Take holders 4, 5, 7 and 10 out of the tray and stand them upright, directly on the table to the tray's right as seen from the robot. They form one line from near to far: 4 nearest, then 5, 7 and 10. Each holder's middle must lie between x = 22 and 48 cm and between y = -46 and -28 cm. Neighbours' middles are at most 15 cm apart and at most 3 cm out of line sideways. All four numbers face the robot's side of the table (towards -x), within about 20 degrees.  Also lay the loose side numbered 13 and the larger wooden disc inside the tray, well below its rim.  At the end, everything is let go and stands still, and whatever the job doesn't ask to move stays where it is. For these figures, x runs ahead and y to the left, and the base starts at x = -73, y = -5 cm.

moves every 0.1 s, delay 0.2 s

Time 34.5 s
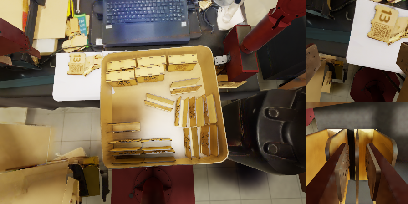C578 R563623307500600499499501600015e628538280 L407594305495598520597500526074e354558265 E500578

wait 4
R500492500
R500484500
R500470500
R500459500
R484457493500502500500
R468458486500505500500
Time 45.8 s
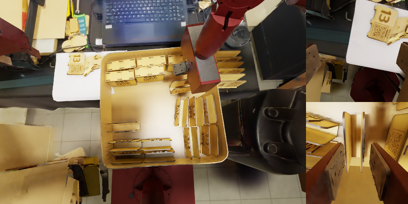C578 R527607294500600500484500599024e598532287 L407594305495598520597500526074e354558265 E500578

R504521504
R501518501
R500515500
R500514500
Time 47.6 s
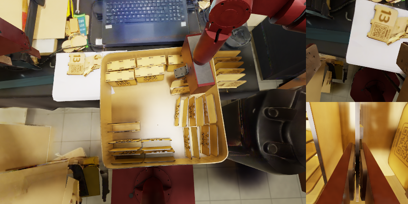C578 R529615296501600499485501599003e599535287 L407594305495598520597500526074e354558265 E500578

R500450500
R500453501
R500460501
R500472501
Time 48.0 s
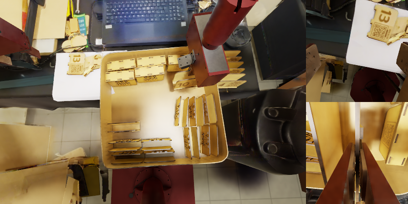C578 R529596296501600499485501599003e599526286 L407594305495598520597500526074e354558265 E500578

R500482500
R500492500
hold
hold
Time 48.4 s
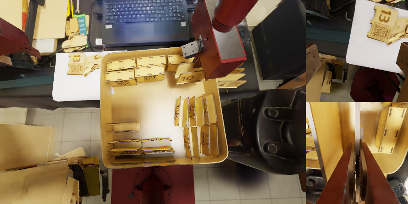C578 R529587296501600500485501599003e599521286 L407594305495598520597500526074e354558265 E500578

hold
R505500506
R511499511
R523499523500503500499
R533499534500504500499
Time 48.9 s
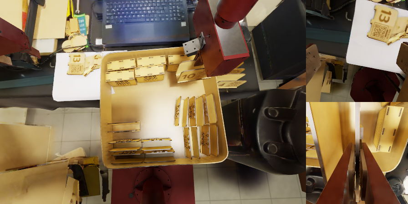C578 R532587298500600499485501599003e602521286 L407594305495598520597500526074e354558265 E500578

R540500541500504500499
R544499544500505500499
R546499545500505500499
R546499546500505500499
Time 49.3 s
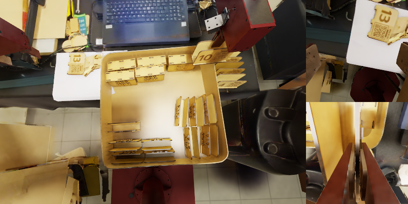C578 R548586315500600499490501600003e610521285 L407594305495598520597500526074e354558265 E500578

R541508541500505500499
R537516536500504500499
R522530522
R509542509
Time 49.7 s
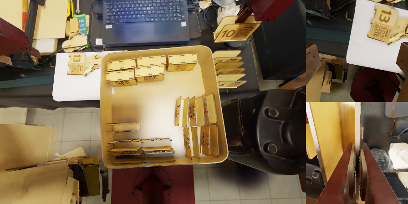C578 R566589334500600499496501600003e615524284 L407594305495598520597500526074e354558265 E500578

R503546502
R501546500
R500543499
R500539499
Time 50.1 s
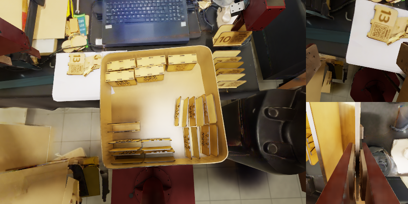C578 R568608336500600499497501600003e616532284 L407594305495598520597500526074e354558265 E500578

R500527500
R500516499
R500511499
R500509500
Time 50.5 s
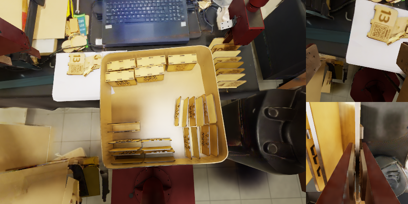C578 R569620336500600499497501600003e616539284 L407594305495598520597500526074e354558265 E500578

R500505500500500500514
R500502500500500500512
hold
hold
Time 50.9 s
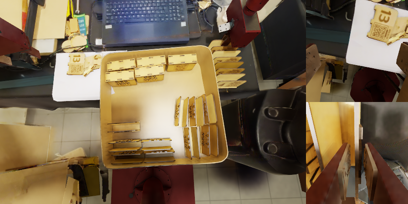C578 R569623336500600499498501600015e616540284 L407594305495598520597500526074e354558265 E500578

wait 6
R500491500 L504506505499502499500
R500483500 L507511510498504498500
R500469500 L514521520495508497500
R501458499 L520531529492511496500
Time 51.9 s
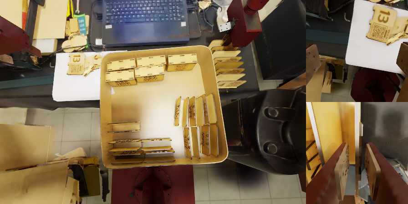C578 R569620336501600499497501600015e617538284 L408596307497598519597499523074e355558266 E500578

R508450488 L523538533491513495500
R515445477 L525542536490514494500
R521455470 L520539526492510495500
R523467465 L514536515496506497500
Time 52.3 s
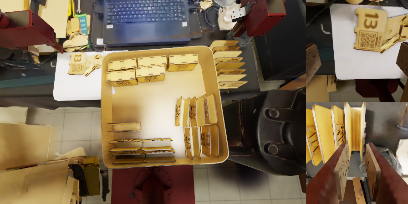C578 R572599331500600499497501600015e623529282 L417612322506600505600494502074e363561270 E500578

R518478475 L508528507498503499500
R511487485 L504521502
R504494493 L502511501
R501498499 L500502500
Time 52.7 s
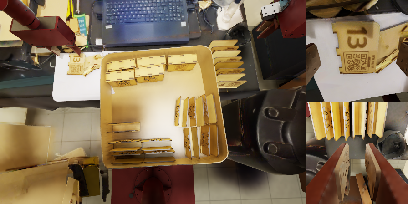C578 R579588319500600499497501600015e634522277 L422624326509600500600491497074e369564272 E500578

hold
hold
L500504499
L500508499
L500513498500499501500
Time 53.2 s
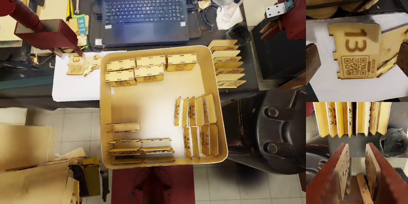C578 R581590319500600499498501600015e636524275 L423628327509600500599491496074e371568273 E500578

L500517497
L500514498
L500509499
L499507500
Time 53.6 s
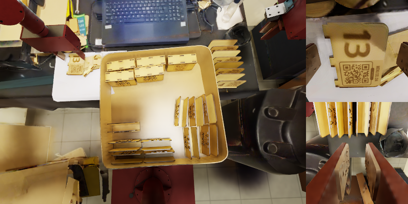C578 R581590319500600499498501600015e636524275 L423634326509600500600491497074e371570273 E500578

L500507500
L500506499
L500506499
L500503500
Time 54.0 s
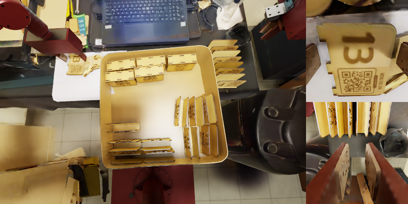C578 R581590319500600499498501600015e636524275 L423636326509600500600491497074e371571272 E500578

hold
L500500500500500501460
L500500500500500501460
L500500500500500500460
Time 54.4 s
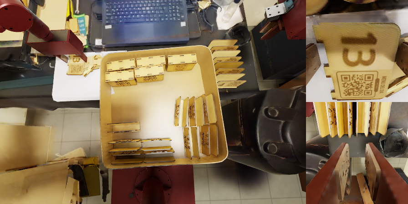C578 R581590319500600499498501600015e636524275 L423637326508600500600492497063e371572272 E500578

L500500500500499500460
L500500500500499500460
hold
hold
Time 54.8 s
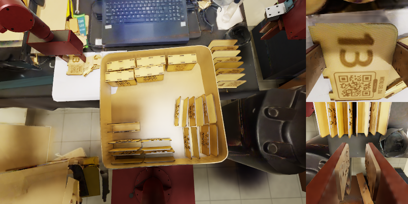C578 R581590319500600499498501600015e636524275 L423638326508600500600492498063e372572272 E500578

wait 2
L499494500
L499488500
L500477500
L500467500
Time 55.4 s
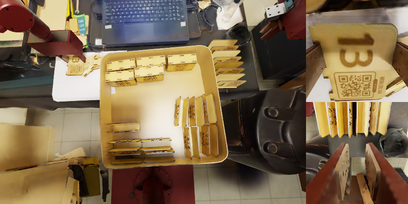C578 R581590319500600499498501600015e636524275 L423636326508600500600492498063e372571272 E500578

L500471500
L500479500
L500489501
L500497501
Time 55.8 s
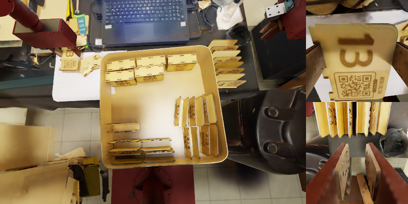C578 R581590319500600499498501600015e636524275 L423624326508600500600492498063e371567274 E500578

hold
hold
L502493498
L505486496
L510472493
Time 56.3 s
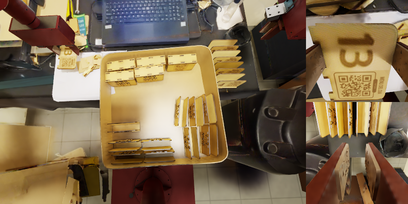C578 R581590319500600499498501600015e636524275 L423622326508600500600492498063e371565275 E500578

L515460489
L528461481
L539466474500501501490
L546481469500501502490
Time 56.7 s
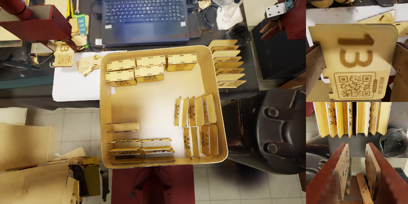C578 R580590319500600499498501600015e636524275 L431608320508600500600492499063e375560278 E500578

L551494465500500502490
L552499464500500502490
L551500464500500502490
L551500464500501502490
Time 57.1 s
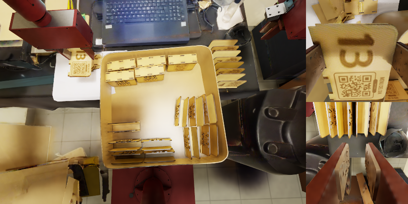C578 R579588319500600499497501600015e635521276 L451600305505600501600495501063e387556281 E500578

L552500464500501502490
L550506466500500503490
L547512467
L532527477
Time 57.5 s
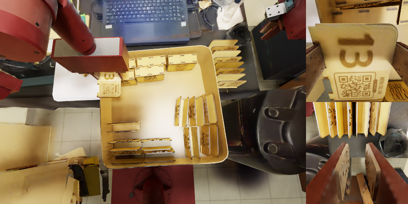C578 R579588319500600499497501600015e635521276 L476602288501600500600499501063e407558282 E500578

L517541488
L507547494
L501549498e495520493
L499540500e495514495
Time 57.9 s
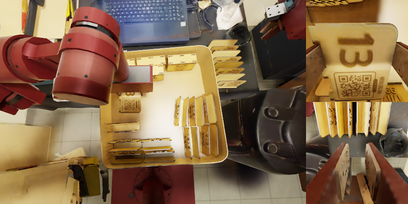C578 R581590319500600499498501600015e636524275 L484619283501600500600499499063e415565281 E500578

L499530500
L500520500
L500512500
L500510500
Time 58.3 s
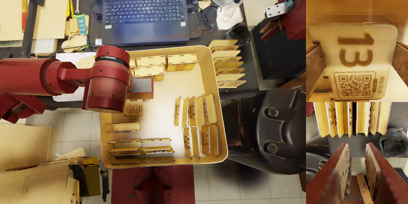C578 R581590319500600499498501600015e636524275 L484633283501600500600499500063e414572279 E500578

L500510500
L500505500500500501514
L500501500500500501512
L500500500500500500506
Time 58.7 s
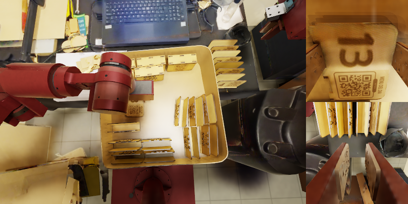C578 R581590319500600499498501600015e636524275 L484636283500600500600500500068e413573278 E500578

hold
hold
hold
hold
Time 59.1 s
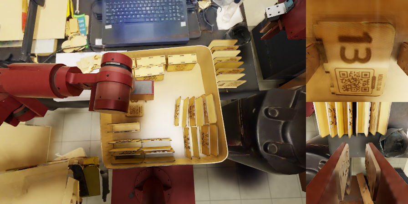C578 R581590319500600499498501600015e636524275 L484636283500600500600500500075e414572279 E500578

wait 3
L500492500
L500485500
L500468500
L500454500
L498445503
L495440506
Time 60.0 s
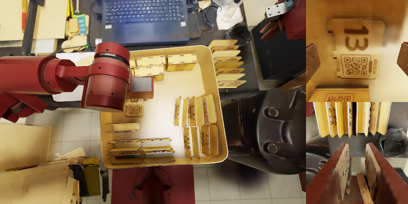C578 R581590319500600499498501600015e636524275 L484624283500600499600500500075e414567281 E500578

L479457522501497500500
L464475537501494500500
L458489544500493500500e462487504
L456497546500493500500
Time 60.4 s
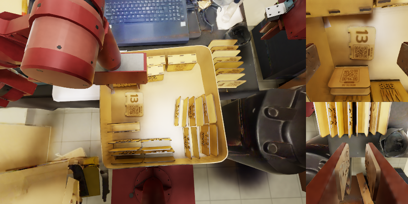C578 R581590319500600499498501600015e636524275 L475605292500600500600500504075e409556284 E500578

L455500545500493500500
L455500545500493500500
L455500546500492500500
L455500546500492500500
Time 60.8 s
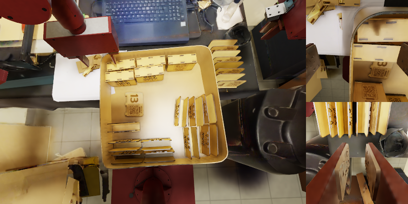C578 R581590319500600499498501600015e636524275 L456604312500600499599500513075e395553285 E500578

L456503545500493500500
L456506544500493500500
L461522539500495500500
L467538534500497500500
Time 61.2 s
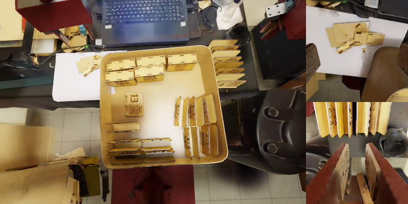C578 R581590319500600499498501600015e636524275 L437606332500600499597500523075e389552284 E500578

L476544523
L483545515
L489533510
L494520506
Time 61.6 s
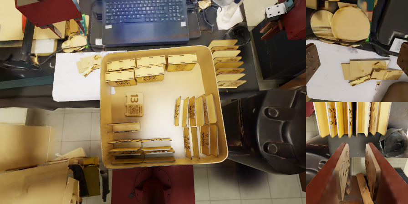C578 R581590319500600499498501600015e636524275 L426625344500600499597500526075e389555284 E500578

L498510502
L499502500
hold
hold
